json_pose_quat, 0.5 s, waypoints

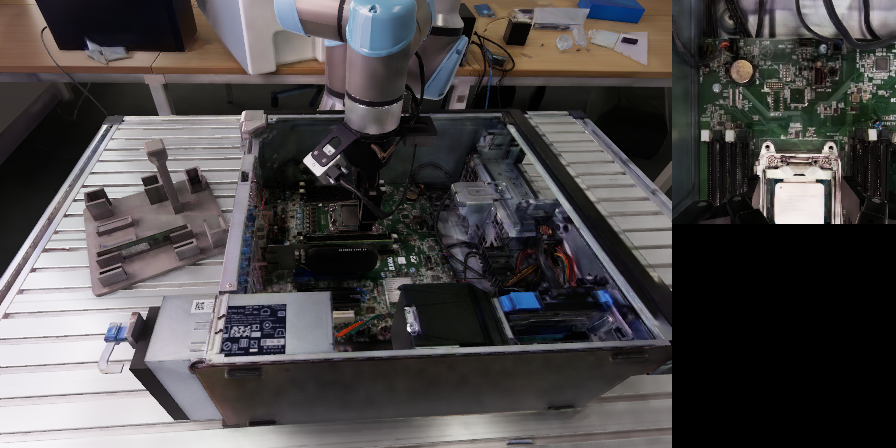R 313 -8 20, 0 0 -100, 100 0 0, 70. Camera 766 -94 464, -69 6 -72, 6 100 3
{"arm": {"position": [0.313, -0.008, 0.020], "rotation": [0.000, 0.708, 0.706, 0.002], "gripper": 0.070}}

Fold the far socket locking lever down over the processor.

{"arm": {"position": [0.313, -0.007, 0.014], "rotation": [-0.005, 0.708, 0.706, 0.001]}}
